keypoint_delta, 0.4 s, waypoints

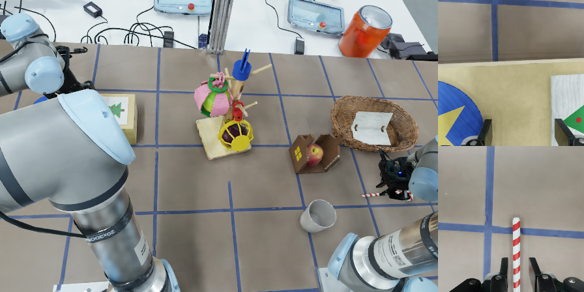R 686 904 406, 0 100 0, -14 0 99, 25. L -317 838 602, 22 98 3, 97 -22 8, 66. Camera 954, 12 86 50, 99 -14 0

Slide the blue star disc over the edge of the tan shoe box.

R500500500501500496500500505 L483480499507494500518500498
